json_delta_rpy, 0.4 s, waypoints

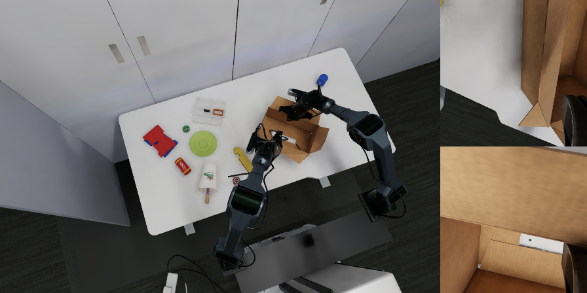R 444 -139 111, 8 17 -98, -48 -85 -19, 0. L 314 -12 198, 16 -40 -90, 70 -59 39, 0. Camera 48 321 1455, 26 -9 -96, -32 -95 0

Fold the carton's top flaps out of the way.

{"left": {"position": {"x": 81.4, "y": -16.8, "z": -0.1}, "rotation": {"roll": 2.7, "pitch": -1.9, "yaw": -2.4}}}
